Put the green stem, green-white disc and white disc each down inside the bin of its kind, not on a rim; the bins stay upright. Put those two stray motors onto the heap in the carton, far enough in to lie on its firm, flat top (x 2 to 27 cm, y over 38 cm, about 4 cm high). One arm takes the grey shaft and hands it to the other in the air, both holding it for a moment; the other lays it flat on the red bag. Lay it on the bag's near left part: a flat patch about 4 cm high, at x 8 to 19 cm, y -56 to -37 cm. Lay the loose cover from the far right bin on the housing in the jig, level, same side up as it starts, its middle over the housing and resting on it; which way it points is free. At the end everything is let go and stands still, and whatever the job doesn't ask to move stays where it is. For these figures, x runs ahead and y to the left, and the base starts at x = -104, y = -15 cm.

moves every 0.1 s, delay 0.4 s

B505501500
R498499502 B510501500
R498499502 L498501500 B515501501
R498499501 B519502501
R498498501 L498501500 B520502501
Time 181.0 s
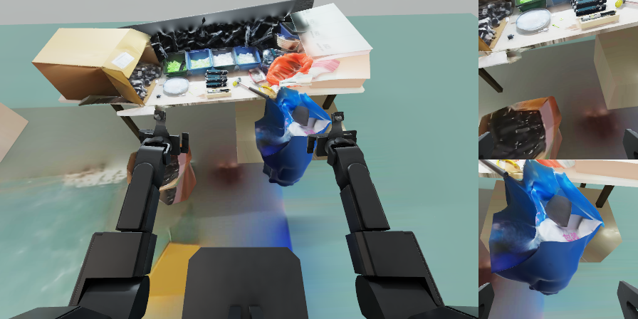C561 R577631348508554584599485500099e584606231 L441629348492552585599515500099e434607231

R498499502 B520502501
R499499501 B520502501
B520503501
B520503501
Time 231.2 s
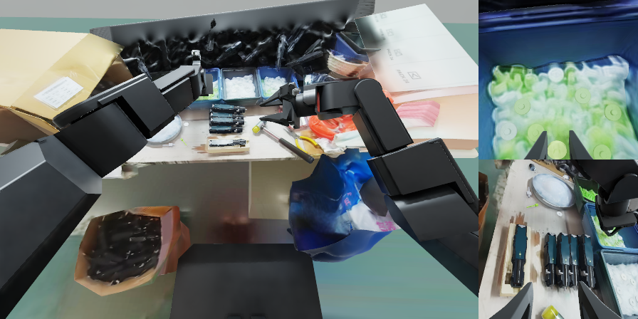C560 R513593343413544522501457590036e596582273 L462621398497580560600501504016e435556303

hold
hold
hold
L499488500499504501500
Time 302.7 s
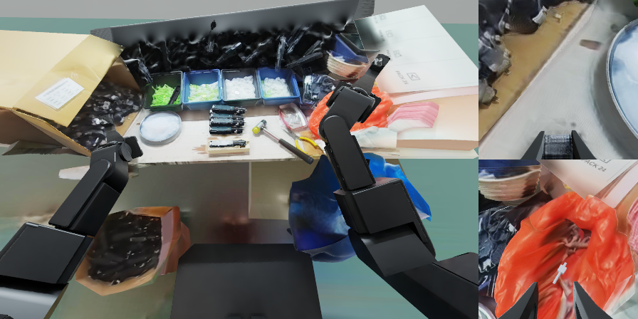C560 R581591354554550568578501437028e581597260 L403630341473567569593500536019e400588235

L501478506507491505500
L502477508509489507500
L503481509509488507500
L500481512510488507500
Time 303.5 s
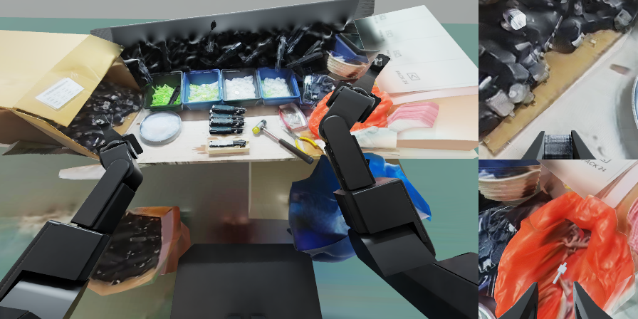C560 R581591354554550568578501437028e581597260 L399624340449554566582507557019e407593237

L491492508507486507500
L488492506507485507500
L487490507508485508500
L488492507507485508500
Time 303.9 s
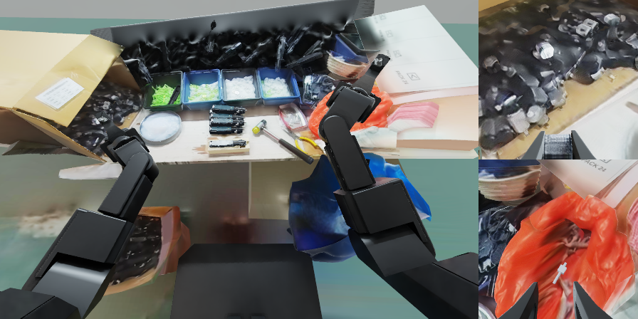C560 R581591354554550568578501437028e581597260 L396620342430538560567509573019e416597243

L489494506507484507500
L488494505507484506500
L490498505507485505500
L490500503506485505500
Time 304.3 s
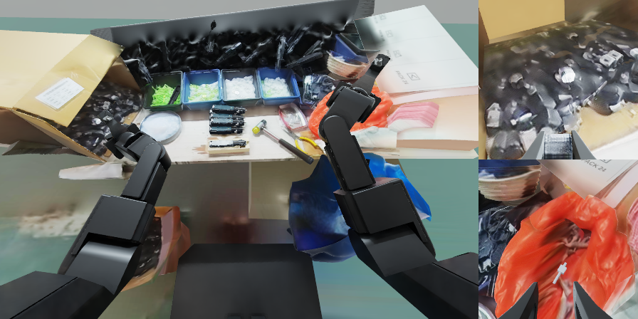C560 R581591354554550568578501437028e581597260 L392616343415521548550507586019e426599251

L493503503503490501500
L497503504501496498500
L497501501
L498500501
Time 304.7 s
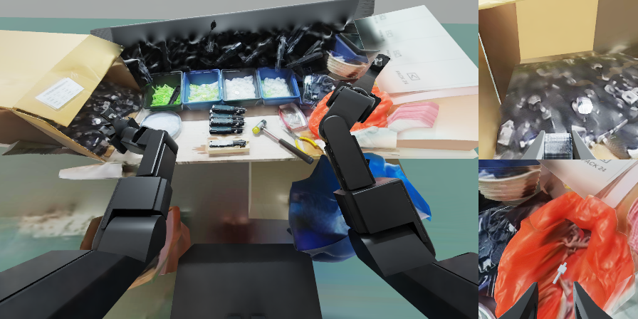C560 R581591354554550568578501437028e581597260 L388612344404501527527501596019e437598261

L499498502
L499498503
L499497503
L499497502
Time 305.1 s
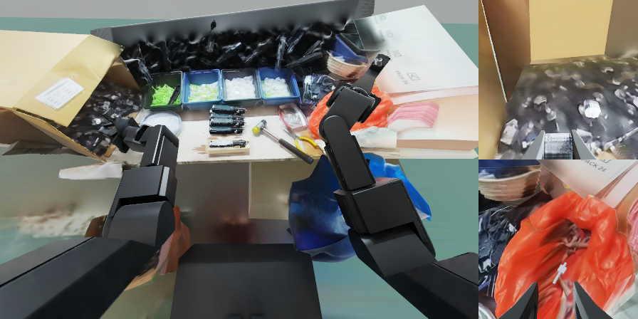C560 R581591354554550568578501437028e581597260 L387614344403502524524501597019e441597265

L499498501
hold
hold
hold
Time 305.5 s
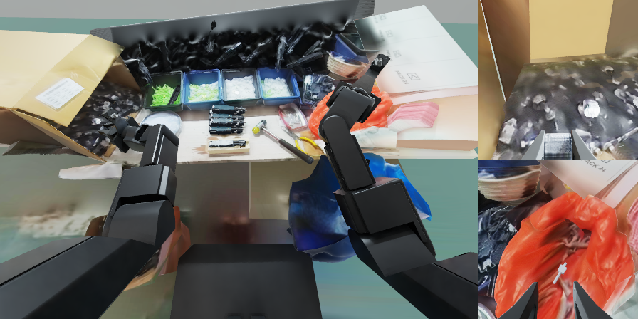C560 R581591354554550568578501437028e581597260 L387614344403503524524500597019e441597265

hold
L493498502
L487498504
L480497505
L474496504
L473496502
L478498501
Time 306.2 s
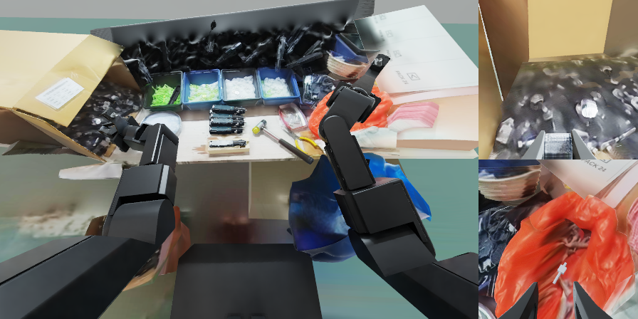C560 R581591354554550568578501437028e581597260 L387614346403504525525499597019e440596266

L483500500
L484500499
L485498499
L486497500
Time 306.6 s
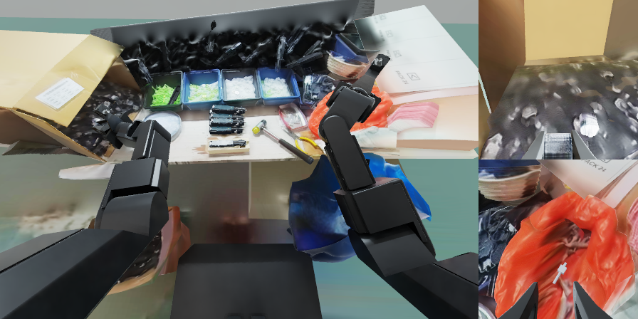C560 R581591354554550568578501437028e581597260 L380614348403504524524499597019e437594269

L487497500
L486498499
L487498498
L489498498
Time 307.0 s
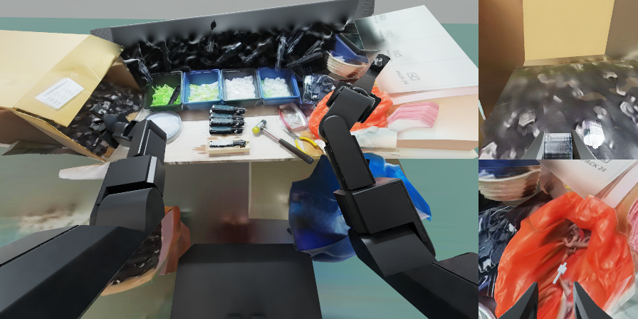C560 R581591354554550568578501437028e581597260 L377614349403504524524499597019e435593270

L492497498
L493497498
L493497498
L493497498
